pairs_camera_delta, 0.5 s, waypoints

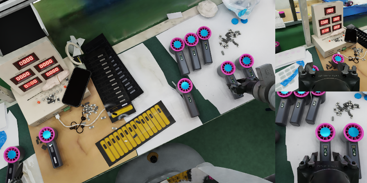R 378 -35 1015, -16 -17 97, 93 -36 9, 43. L -403 231 810, 0 -61 79, 100 -2 -2, 73. Camera 1010, 0 -24 -97

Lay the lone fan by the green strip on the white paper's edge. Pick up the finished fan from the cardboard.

R: position x=-8 y=-4 z=-35 rotation rx=+0.0 ry=-0.1 rz=-0.1 grip=+2 | L: position x=+42 y=-2 z=+31 rotation rx=-15.6 ry=-2.2 rz=-15.7 grip=-29
